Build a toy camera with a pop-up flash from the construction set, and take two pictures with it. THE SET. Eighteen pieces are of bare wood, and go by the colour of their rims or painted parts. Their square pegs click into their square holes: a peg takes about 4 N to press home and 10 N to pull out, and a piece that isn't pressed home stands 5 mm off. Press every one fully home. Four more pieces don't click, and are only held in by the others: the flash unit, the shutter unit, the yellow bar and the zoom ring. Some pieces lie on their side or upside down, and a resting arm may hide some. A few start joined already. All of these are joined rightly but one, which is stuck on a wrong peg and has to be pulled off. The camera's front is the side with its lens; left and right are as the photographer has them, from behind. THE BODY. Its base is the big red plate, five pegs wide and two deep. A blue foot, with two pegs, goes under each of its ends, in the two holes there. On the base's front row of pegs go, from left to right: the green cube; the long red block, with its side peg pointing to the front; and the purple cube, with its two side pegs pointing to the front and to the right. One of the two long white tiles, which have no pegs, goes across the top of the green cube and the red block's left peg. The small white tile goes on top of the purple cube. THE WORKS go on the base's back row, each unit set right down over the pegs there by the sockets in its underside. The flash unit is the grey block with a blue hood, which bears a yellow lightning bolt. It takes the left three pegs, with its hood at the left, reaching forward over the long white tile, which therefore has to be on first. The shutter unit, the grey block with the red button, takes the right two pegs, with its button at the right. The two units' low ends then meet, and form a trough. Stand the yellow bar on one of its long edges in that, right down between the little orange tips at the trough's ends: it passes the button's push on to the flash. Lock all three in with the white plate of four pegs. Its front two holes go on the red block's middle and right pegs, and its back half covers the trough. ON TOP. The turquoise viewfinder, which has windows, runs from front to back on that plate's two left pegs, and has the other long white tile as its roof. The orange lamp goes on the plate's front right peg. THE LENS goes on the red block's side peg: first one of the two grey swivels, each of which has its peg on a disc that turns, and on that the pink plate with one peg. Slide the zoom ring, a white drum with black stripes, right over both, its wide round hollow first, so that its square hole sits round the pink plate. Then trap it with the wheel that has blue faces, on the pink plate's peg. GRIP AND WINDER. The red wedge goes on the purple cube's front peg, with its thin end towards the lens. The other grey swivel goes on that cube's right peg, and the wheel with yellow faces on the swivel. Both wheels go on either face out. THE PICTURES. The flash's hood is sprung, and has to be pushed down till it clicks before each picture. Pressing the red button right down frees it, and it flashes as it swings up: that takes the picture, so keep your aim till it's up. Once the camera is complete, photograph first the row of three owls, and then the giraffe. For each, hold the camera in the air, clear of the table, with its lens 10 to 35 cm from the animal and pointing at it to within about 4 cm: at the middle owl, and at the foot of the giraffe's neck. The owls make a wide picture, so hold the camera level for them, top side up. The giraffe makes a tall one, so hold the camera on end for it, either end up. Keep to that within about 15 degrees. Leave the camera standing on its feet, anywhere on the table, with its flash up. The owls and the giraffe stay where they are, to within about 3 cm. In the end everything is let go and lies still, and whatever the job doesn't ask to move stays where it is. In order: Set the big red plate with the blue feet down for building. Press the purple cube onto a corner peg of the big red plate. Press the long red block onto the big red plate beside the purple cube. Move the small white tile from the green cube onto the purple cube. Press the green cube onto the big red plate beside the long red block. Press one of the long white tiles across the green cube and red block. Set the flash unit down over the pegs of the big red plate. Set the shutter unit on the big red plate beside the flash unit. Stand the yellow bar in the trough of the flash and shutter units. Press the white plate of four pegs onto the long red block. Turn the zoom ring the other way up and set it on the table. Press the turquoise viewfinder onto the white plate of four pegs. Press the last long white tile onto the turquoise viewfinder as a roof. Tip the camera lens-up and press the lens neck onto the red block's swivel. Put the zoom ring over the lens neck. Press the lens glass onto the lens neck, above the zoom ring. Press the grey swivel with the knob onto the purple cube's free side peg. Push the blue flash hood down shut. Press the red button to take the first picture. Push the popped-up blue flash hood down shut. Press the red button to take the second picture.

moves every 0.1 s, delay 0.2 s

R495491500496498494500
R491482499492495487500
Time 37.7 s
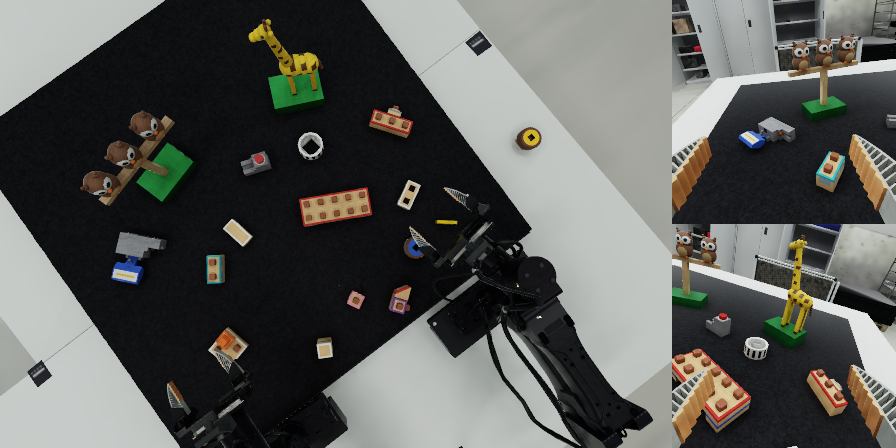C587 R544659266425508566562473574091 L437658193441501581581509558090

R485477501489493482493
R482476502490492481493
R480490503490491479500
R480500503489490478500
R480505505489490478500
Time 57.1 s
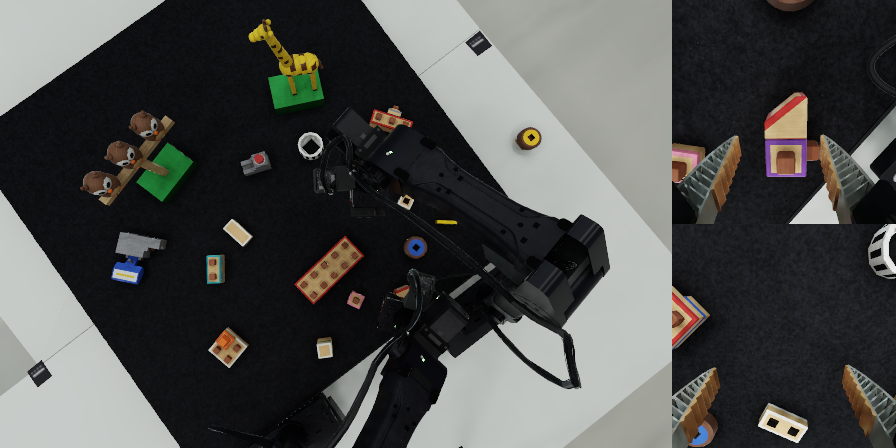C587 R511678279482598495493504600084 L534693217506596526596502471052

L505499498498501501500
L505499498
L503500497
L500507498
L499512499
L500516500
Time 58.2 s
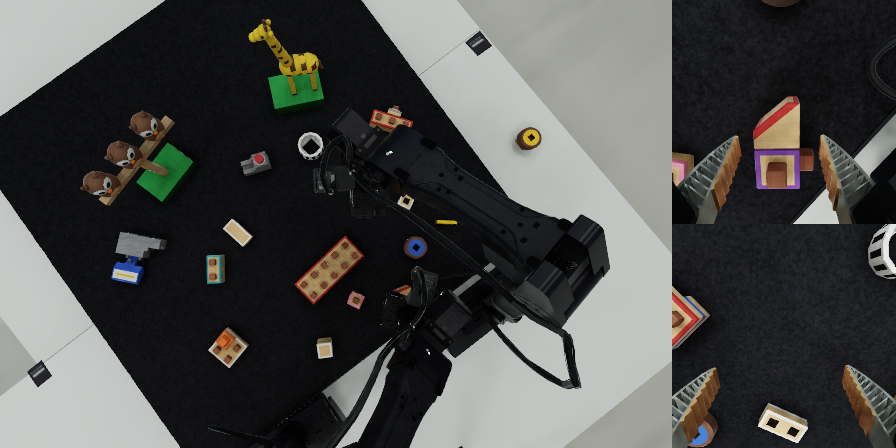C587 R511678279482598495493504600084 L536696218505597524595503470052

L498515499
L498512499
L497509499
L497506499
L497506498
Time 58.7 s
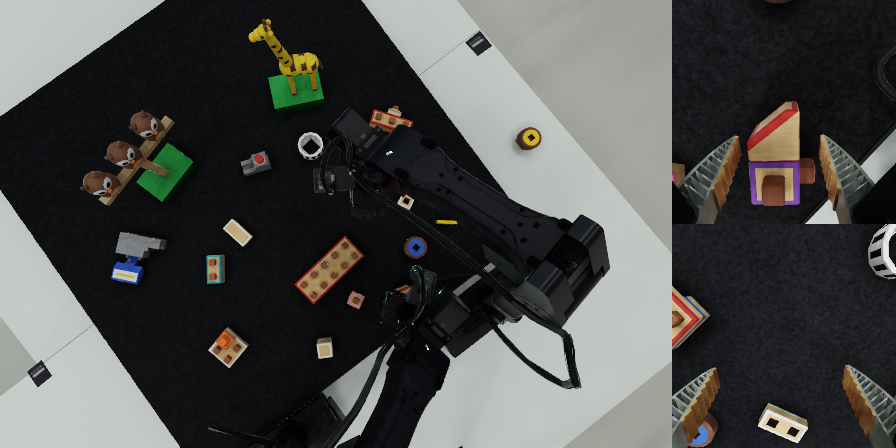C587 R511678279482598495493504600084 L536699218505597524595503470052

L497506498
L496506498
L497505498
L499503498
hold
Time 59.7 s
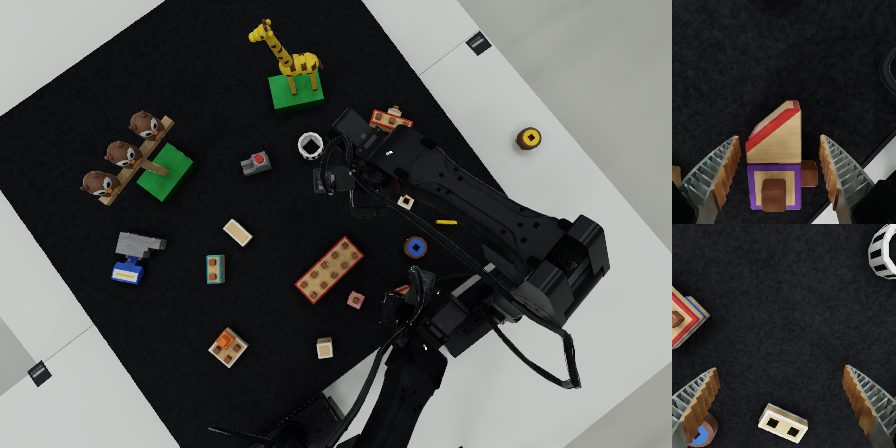C587 R511678279482598495493504600084 L536700218505597524595502470052

R507484539500508496500 L499500500500500500477
R515494544499510493495 L499500500500500500480
R522504541497510491495 L499500500500500500480
R525511539497510490500 L499500500500500500480
R521511525497506491500
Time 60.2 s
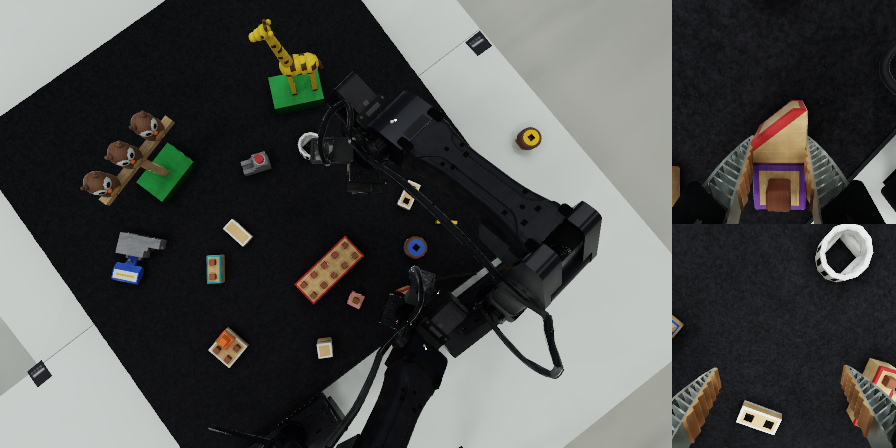C587 R510672291480598499501502600081 L536700218505597524595502470030

R521511525497506491500 L499493500
R523512528497507491500 L499487500
R525515536498508492500 L499481500
R524515526498507492500 L500480501
R527517525497507492500 L497473509501494499490
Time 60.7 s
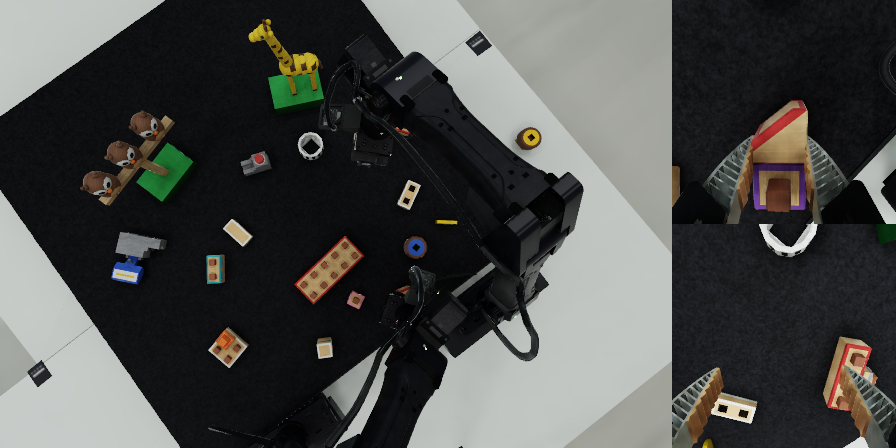C587 R515674304486599499512503599079 L536700217505597524595502470030

R527517526497507492500 L495465519502489498490
R529520532498508492500 L493459527502484497490
R525519522497506493500 L494466520502487498490
R528523520497506492500 L488472519501484499490
R528525520497506493500 L483477519499481500490
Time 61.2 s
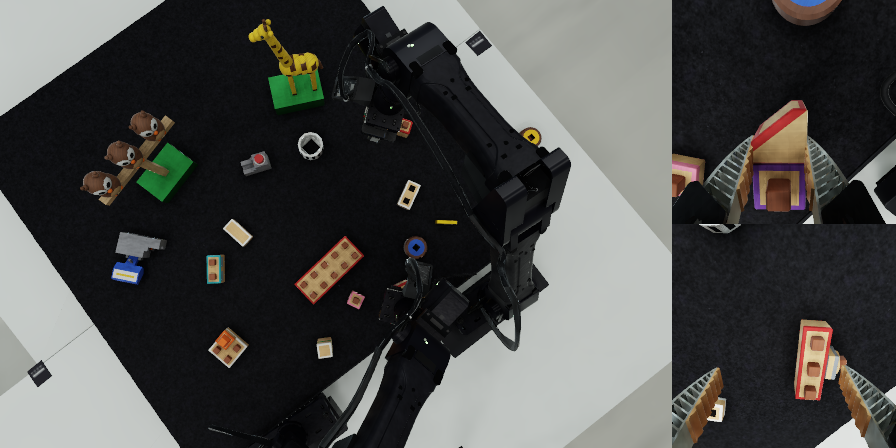C587 R523679317490600499523503597079 L534693222503597524598502479031

R523522517498504494500 L484479519500482500490
R520526512497503494500 L481480524500479501490
R518528511498503495500 L478484523499477502490
R513523509499501496500 L472485527499473502490
R510518506499500496500 L468484528500471502490
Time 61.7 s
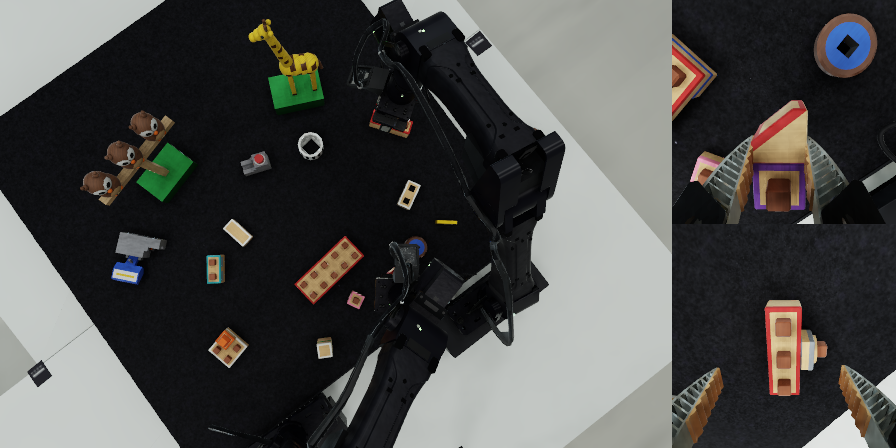C587 R531686323495600497530504595079 L529686231500597523600500501031

R509514503499500496500 L466485526500471502490
R508513501498500496500 L466486524500471502490
R508513500498500496500 L464489523500471502490
R508513500498500497500 L464491521499471503490
R507510500498500497500 L473492514499479503490
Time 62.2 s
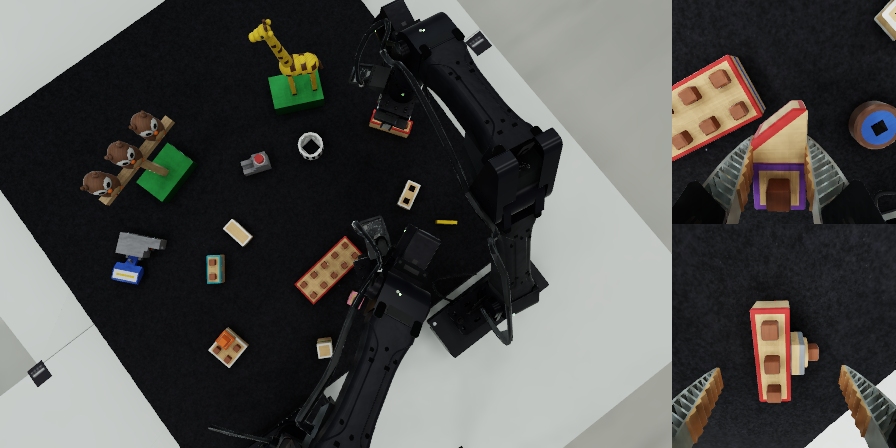C587 R531688324495600498531503595079 L518682242493597522595499532031

R506507500 L477494510500481503490
R504503499 L479496507500483503490
L478496509500484502490
L479496510501485502490
L483499507501488503490
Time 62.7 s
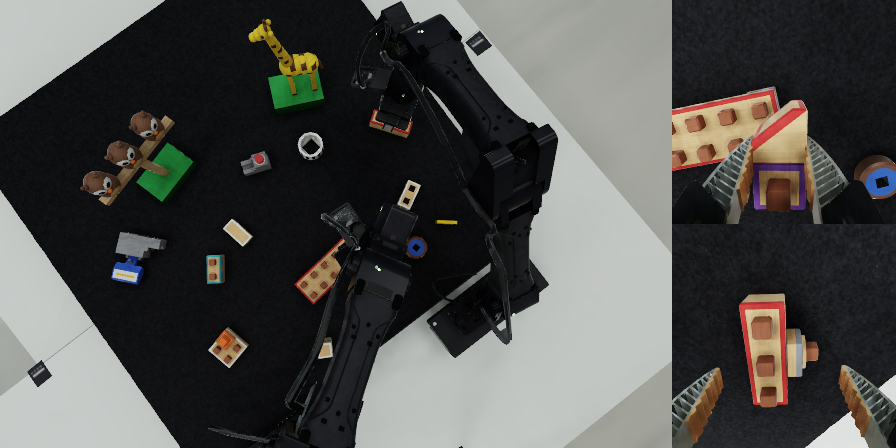C587 R533691325498600497531504595079 L509682248488598518584500555031

L488500505501491503490
L491501504501493503490
L491502505501493502490
L490502505502493502490
L490503506502493502490
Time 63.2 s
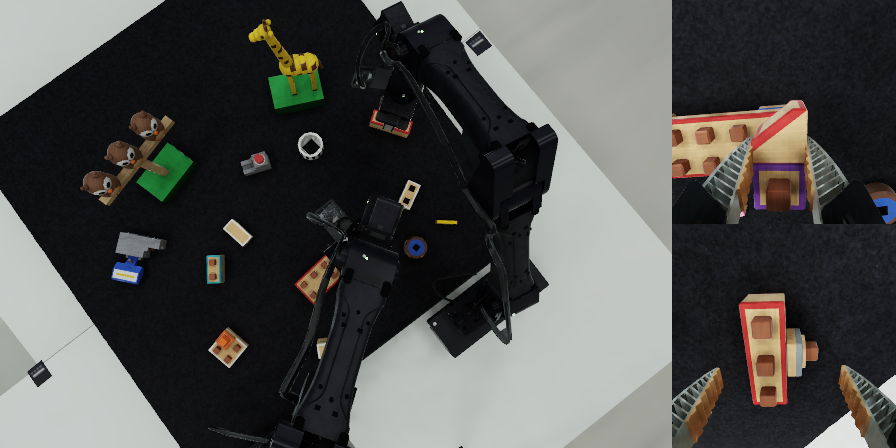C587 R533691325498600497531504595079 L505684249485598516577501563031

L492502505501495502490
L494502503501496503490
L495500502501497503490
L496498502501497503490
L496498501501497502490
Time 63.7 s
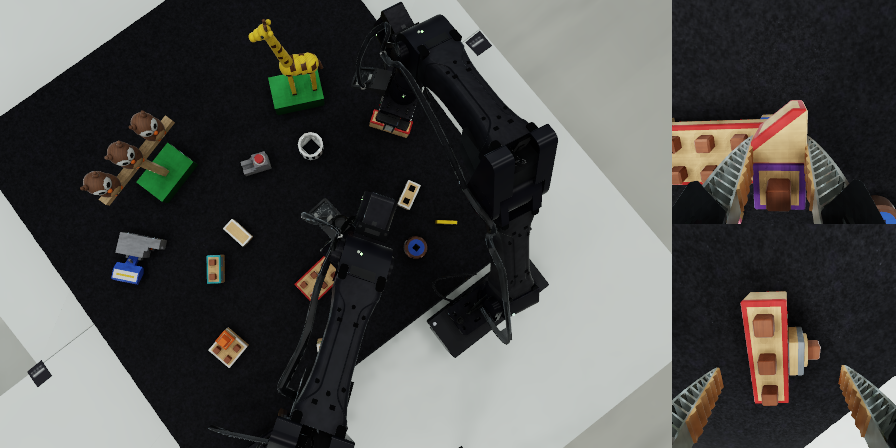C587 R533691324498600496531504595079 L503685251485597516575501567031

L496498501501498502490
L497498501
L498498500
hold
hold
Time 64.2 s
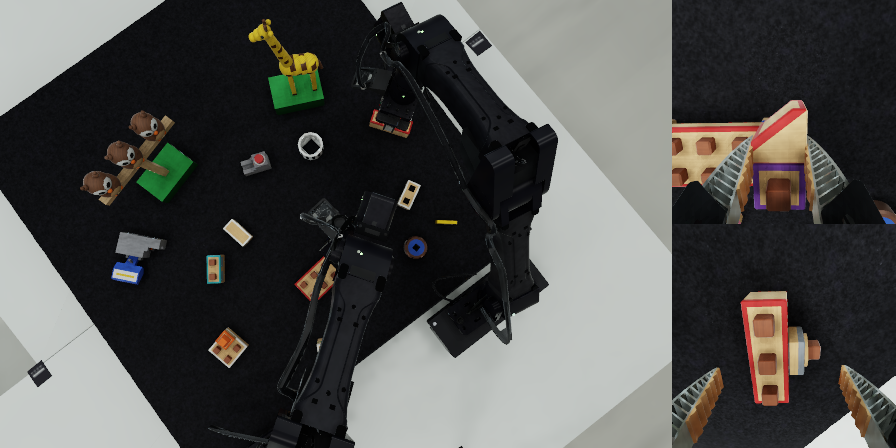C587 R533691324498600496531504595079 L502685251483597517573501568031

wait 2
R501501501 L499503498500500501490
R504503502 L497508497501499502490
R503503503 L497511497
R502501504 L498511498
R500503505 L501505502
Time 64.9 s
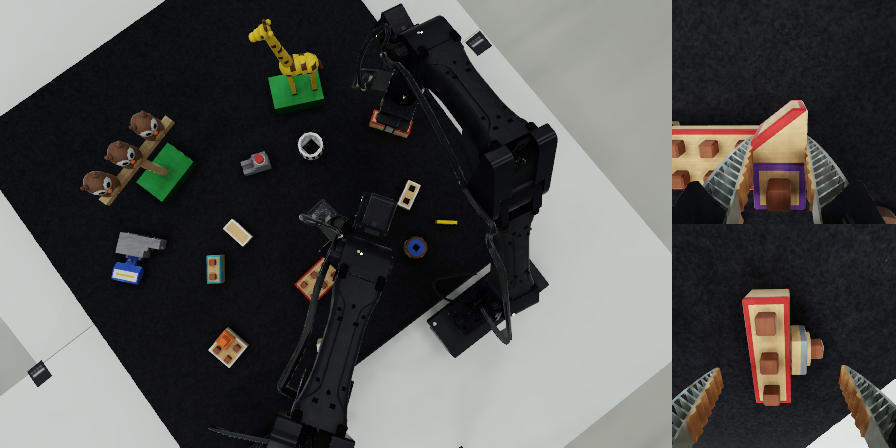C587 R534692324499600495531505595079 L501686250481597516573503569031

R498508505 L502502503
R498513505 L502501502
R498514506
R498515506
R497511506
